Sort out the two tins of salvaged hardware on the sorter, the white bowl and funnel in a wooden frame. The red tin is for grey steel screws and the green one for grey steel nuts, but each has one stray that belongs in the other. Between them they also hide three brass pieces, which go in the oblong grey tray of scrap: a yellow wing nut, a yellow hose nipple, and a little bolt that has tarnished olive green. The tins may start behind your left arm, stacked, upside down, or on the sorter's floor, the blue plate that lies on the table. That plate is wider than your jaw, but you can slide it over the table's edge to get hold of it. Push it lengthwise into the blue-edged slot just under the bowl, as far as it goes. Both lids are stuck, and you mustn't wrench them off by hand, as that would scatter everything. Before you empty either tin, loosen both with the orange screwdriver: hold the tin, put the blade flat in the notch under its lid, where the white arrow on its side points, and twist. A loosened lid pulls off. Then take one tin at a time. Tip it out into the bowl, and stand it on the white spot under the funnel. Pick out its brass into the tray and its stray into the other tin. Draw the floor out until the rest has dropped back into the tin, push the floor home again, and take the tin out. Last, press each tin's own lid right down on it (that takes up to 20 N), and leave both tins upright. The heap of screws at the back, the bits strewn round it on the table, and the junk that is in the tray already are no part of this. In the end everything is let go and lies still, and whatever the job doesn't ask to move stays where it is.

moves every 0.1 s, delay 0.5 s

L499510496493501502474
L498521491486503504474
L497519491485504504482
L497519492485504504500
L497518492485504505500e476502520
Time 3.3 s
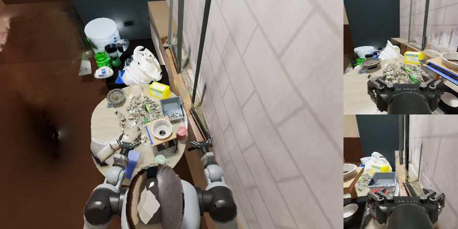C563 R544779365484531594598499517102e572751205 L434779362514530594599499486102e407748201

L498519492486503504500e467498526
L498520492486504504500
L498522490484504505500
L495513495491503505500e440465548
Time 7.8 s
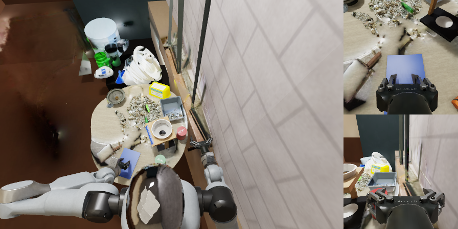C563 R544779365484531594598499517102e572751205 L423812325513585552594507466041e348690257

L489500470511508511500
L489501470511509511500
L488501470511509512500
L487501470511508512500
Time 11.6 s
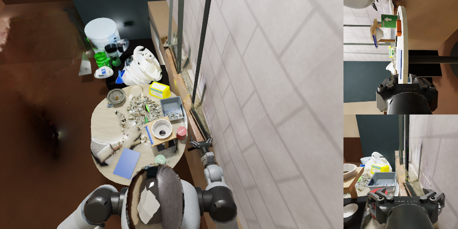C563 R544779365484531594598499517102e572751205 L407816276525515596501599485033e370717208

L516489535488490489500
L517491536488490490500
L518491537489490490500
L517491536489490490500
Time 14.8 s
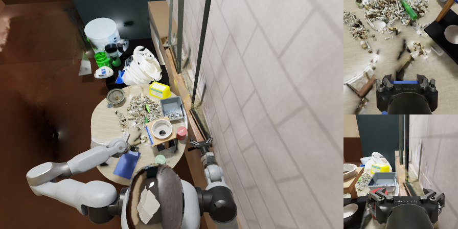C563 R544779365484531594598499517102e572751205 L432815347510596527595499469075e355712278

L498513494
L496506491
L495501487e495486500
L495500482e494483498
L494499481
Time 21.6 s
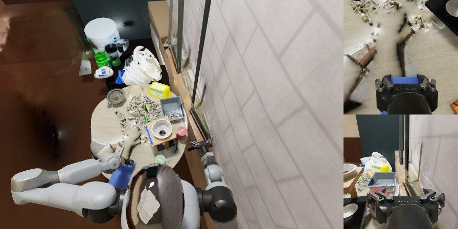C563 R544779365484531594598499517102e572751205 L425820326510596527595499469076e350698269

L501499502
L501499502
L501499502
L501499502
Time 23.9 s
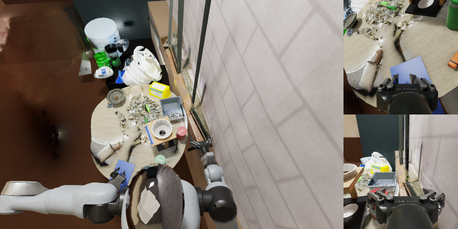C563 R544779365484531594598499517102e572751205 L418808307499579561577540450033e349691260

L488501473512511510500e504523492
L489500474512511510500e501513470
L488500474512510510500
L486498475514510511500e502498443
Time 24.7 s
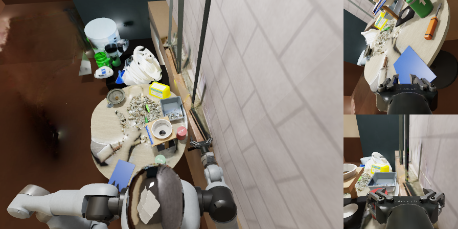C563 R544779365484531594598499517102e572751205 L412805287504553585547574452033e351705255

L489517489513509511500
L493520494512509510500
L493521498510508509500
L494518500509507508500
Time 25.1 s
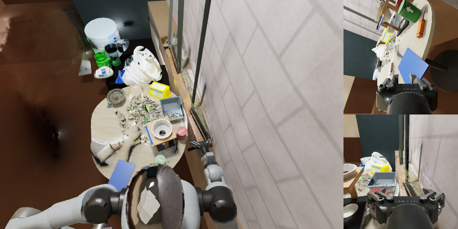C563 R544779365484531594598499517102e572751205 L410803277512535593529588463033e354706234

L494514501507505506500e516514479
L495512500505503505500
L496510500504503504500
L497509501504503503500
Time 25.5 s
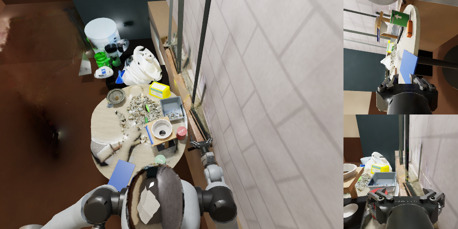C563 R544779365484531594598499517102e572751205 L408809273522520596512597477033e361711219

L496508502504502503500e513509486
L497508501504502503500
L497508500503502503500
L497505500502501502500
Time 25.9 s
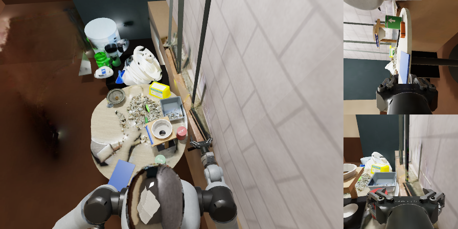C563 R544779365484531594598499517102e572751205 L408815272527513595503599485033e367717212

L497501502
L498500501
hold
hold
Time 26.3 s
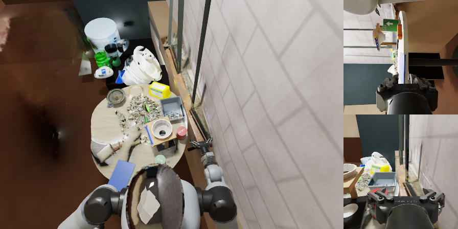C563 R544779365484531594598499517102e572751205 L408818272531509595500600490033e371721208

L502500509502500500500
L505500515504500499500
L505500518505500498500
L502500512504500499500e512509491
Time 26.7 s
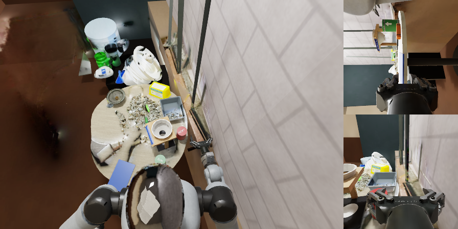C563 R544779365484531594598499517102e572751205 L407818273531508595499600492033e373723207

L501500510e511505490
L500501508
L501499508501500500500
L503499508
L503500508e509504492
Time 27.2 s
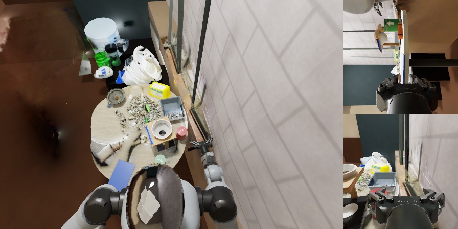C563 R544779365484531594598499517102e572751205 L409818278532503595501600497033e375725207

L503499507502500499500e511504490
L500499506
L500500504501500500467
L499500503500500501467
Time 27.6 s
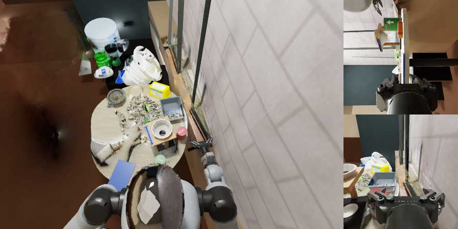C563 R544779365484531594598499517102e572751205 L409818280532502595500600498033e378727204

L500500501500500501480
L500500501
hold
hold
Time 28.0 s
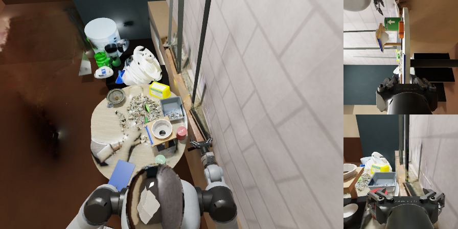C563 R544779365484531594598499517102e572751205 L411818283532500595501600499026e380728203

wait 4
R491498498499495500460 L500485502
R482496496498489499460 L500470502
R483494497499489498460 L502465502500501499496
R481492497499487498463 L506471513501506498496
R475492495498484499475 L507475523501509498496e487482506
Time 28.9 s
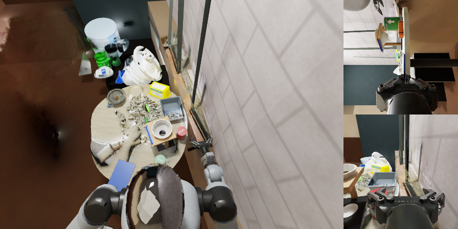C563 R544779365484531594598499517102e573751205 L411818283532500595501600499005e380727203

R475490496498483498487 L506478529501511499496e487485509
R474491496498483498500 L506480528501511499496
R475490496499483498500 L506481529501512500496
R474491495499483498500 L507481529501512499496
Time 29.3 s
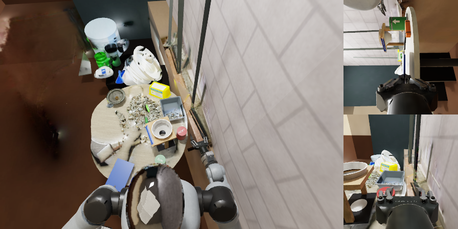C563 R538778363473533591596499529062e578749206 L410810283532502595500600498005e376719202

R473493495498483498500 L508481529501512499496e485491521
R473494495497483498500 L508482529501512499496e487492520
R474493496498483498500e529495539 L507482529501511499496
R474492496498483498500e528494541 L507482529500511500496
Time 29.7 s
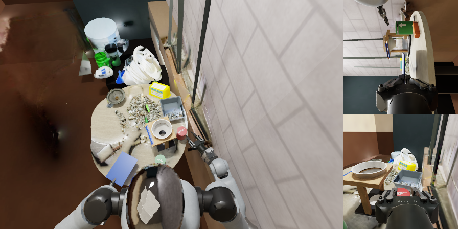C563 R526775360450537578584499554037e591748215 L412802295548501588500600498005e368712208

R474494495498483497500 L508482528500512499496
R473493496498483498500 L508481529501512499496
R485496498499490499500 L506483528501512500496
R497499502e510492511 L506484528501512500496e495501521
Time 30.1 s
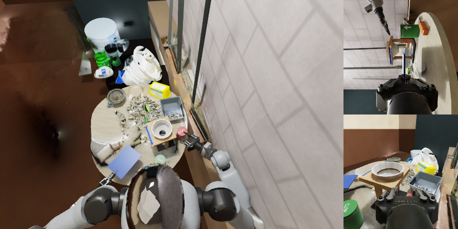C563 R514771357433540562568499574037e601747228 L414795306562501578500600499005e360709218

Re510490504 L505484528500512500496e496504519
L504484529500511499496
L502490518501506500496
L501492515501505500496
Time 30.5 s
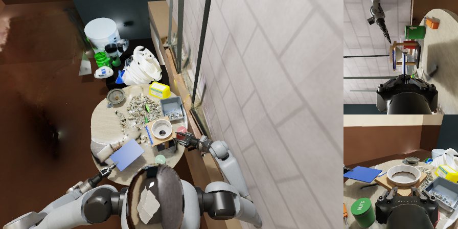C563 R504769354422544544549500587037e608746243 L417789318575501566500600499005e355706229

Re507492503 L503492515499507500496
Re509491504 L502488520501507500496e498502519
L501494510500504500496e497498516
L500496507499503499496
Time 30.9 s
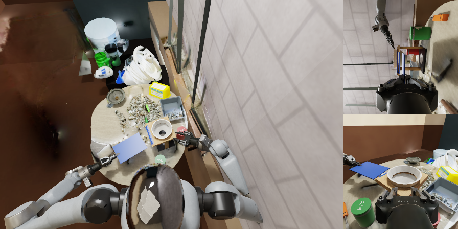C563 R503769354421544543548500588037e611744246 L419782329585500553500600499005e353707237

L502496507499504499496
Re506493503 L501493510501503499496
Re508491504 L501494508501502499496e498498512
L501496506500502499496e498496513
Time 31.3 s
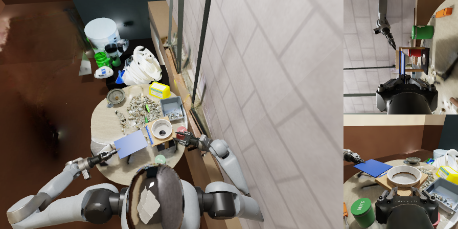C563 R503769354421544543548500588037e613742247 L420779335589501545499600500005e352709243

L501496505500503500496
L501495506500503500496
L500496506
Re505493503 L500497503
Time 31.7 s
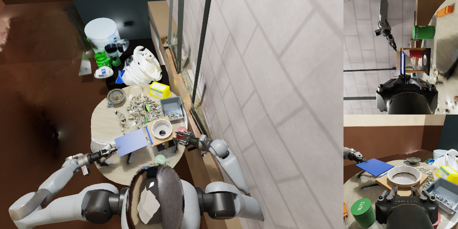C563 R503769354421544543548500588037e614740248 L420778338591500541500600499005e352710246

Re505493503 Le499497505
Le499497505
hold
L500498501
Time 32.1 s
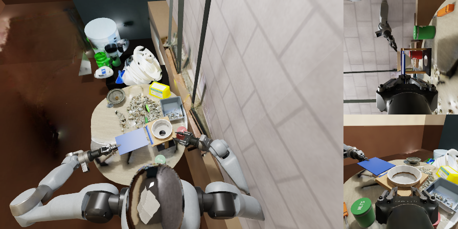C563 R503769354421544543548500588037e615739249 L421777341593501537499600500005e352710249

L500498501
hold
hold
hold
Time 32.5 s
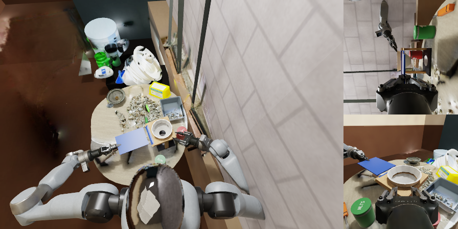C563 R503769354421544543548500588037e616738249 L421777341593501537499600499005e352709250

Re491511494
Re481521489
Re476525487
Re475524488
R501499501e474524489
Re472523490
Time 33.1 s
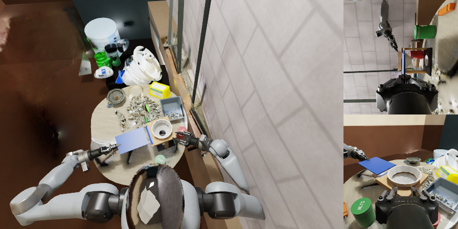C563 R503769354421544543547500588037e615739249 L421776341593501537500600500005e352709250

R501498501e471522491
R500498502e470521493
R500498502e469520494
R501499501e468519494
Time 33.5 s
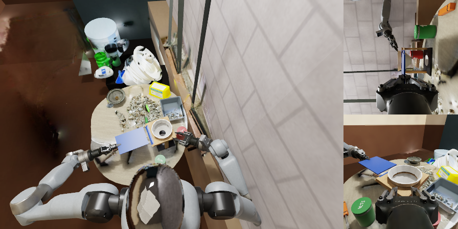C563 R503769354421545542547499588037e608747245 L421776341593500537500600500005e352709250

R501499501e468517495
R501499501e467516497
R501498502e469514498
R501498502
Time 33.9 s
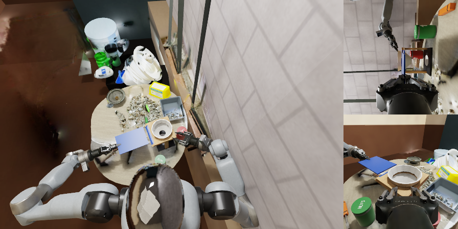C563 R503769354421545542547499588037e596756241 L421776341593500537500600500005e352709250

R501498502
hold
hold
hold
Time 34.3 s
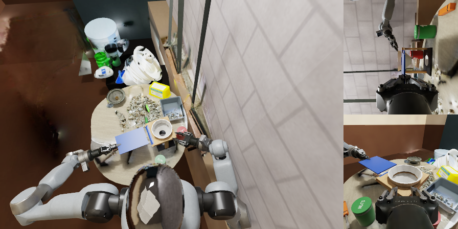C563 R503769353421545542547499588037e583763239 L421776341593500537500600499005e352709250

R498506503 L503500499
R494512505 L505501498
R492514504 L507501497
R493513502 L508501497
R496510501 L509501498e498494506
R498508499 L508500499e498493508
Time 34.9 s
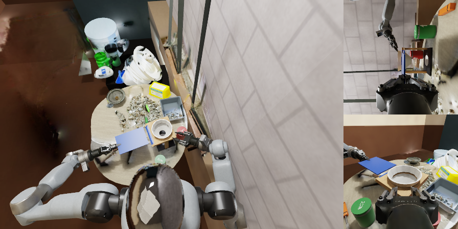C563 R503769354421544543547500588037e579765239 L421776341593500537500600499005e352709250

R499505499 L508500500
R499503499 L509500501
R499503499 L509500502
R499503499 L509499502
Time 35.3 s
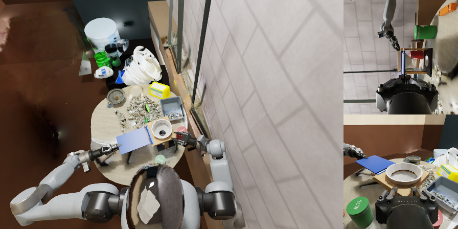C563 R501773355421544543548500588037e577766239 L422777341593501538500600499005e352709250

R499502499 L509499502
R500502499 L509499501e499498505
R500502499 L507499501e499496506
R500502499 L506500500
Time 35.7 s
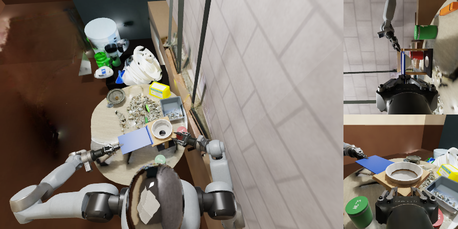C563 R501775356421544543548499588037e577766239 L425777341593501537499600499005e351708252

R500502499 L507500502
R500502499 L506500501
R500502499 L504499500
R500502499 L502499500
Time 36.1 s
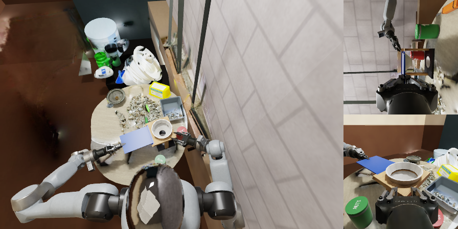C563 R501775356421544543548499588037e577766239 L428777342593500538500600499005e351709253

hold
hold
hold
hold
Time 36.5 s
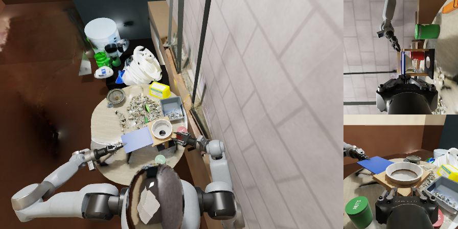C563 R501775356421544543548499588037e577766239 L430777343593501537500600499005e351709254

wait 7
R500503499 L511500504500500500506
R500505499 L522500508
R500505499 L527499508
R501505499 L526499508
R501505499 L526500509
R501505499 L527500508e504510508
R501505499 L527500508e503509510
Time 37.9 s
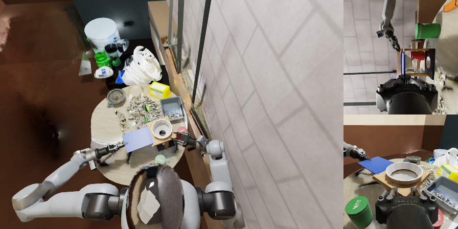C563 R500775356421544543548499588037e577766239 L433777344593501538499600499005e352710254

R501505499 L526500508
R501505499 L525500508
R501505499 L522499506
R501505499 L517499504
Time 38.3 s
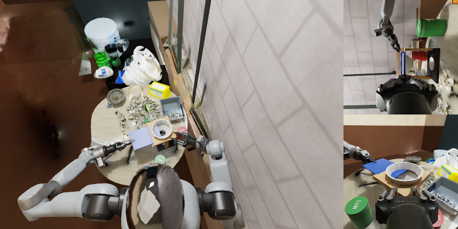C563 R500775356421543543547499588037e577766239 L444777349593501538499600500005e354716254

R501505499 L513500503
R501505499 L511500503e501501509
R501505499 L510500503e500499510
R501505499 L507500501
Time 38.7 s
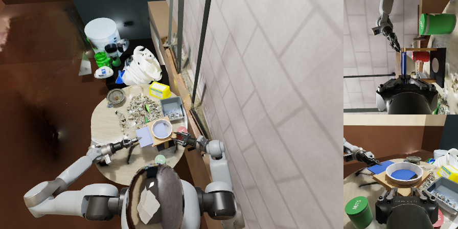C563 R500775356421543543547499588037e577766239 L454777353593501538499600499005e355720257

R501505499 L506500501
R501505499 L507500501
R501505499 L508500501
R501505499 L507500501
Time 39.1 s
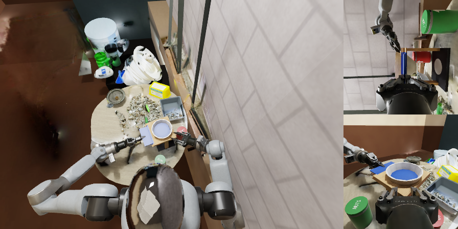C563 R500775356421543543547499588037e577766239 L458777355593500538500600499005e356723259

R501505499 L505500501e500498507
R501505498 L504500500e500498506
R501505498 L503500498
R501505498 L502499498
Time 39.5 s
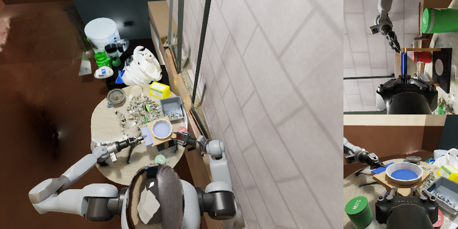C563 R500775356421543543547499588037e577766239 L461777356593501538499600499005e357723260

R501505498 L502500498
R501505498 L502500497
R501505498 L502500497
R501505498 L502500498
